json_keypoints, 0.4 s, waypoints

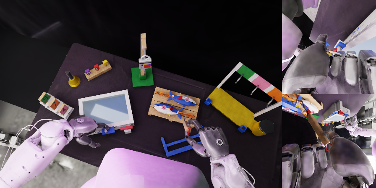R 373 -103 218, 36 65 -67, -89 1 -47, 17, tips -48 -81 193, -46 -107 194, -27 -77 97, -7 -80 91, 11 -88 81. L 254 236 92, -17 -46 -87, 98 -9 -14, 57, tips -55 62 196, -54 129 197, -27 77 97, -6 80 92, 12 87 83. Camera 179 28 1032, 32 10 -94, 28 -96 0
{"right": {"points": [330.2, -180.5, 298.6, 389.8, -102.9, 226.6, 357.1, -102.5, 209.4], "thumb": [-47.5, -80.9, 193.3], "index": [-45.5, -107.0, 194.3], "middle": [-27.1, -77.3, 96.5], "ring": [-6.6, -80.0, 91.1], "little": [11.0, -88.0, 80.9]}, "left": {"points": [275.0, 290.4, 197.1, 292.5, 232.0, 86.8, 216.2, 239.3, 98.0], "thumb": [-54.9, 62.1, 196.2], "index": [-53.9, 129.0, 196.8], "middle": [-27.3, 77.2, 97.1], "ring": [-6.4, 80.2, 92.2], "little": [12.0, 87.3, 83.1]}}

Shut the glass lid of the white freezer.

{"right": {"points": [330.2, -180.5, 298.5, 382.3, -102.8, 222.7, 364.6, -102.6, 213.3], "thumb": [-47.6, -80.4, 193.5], "index": [-45.4, -106.7, 194.1]}, "left": {"points": [274.4, 289.5, 191.1, 293.0, 230.8, 80.7, 214.4, 238.5, 92.2], "thumb": [-54.8, 62.5, 196.2], "index": [-53.6, 128.3, 196.8]}}
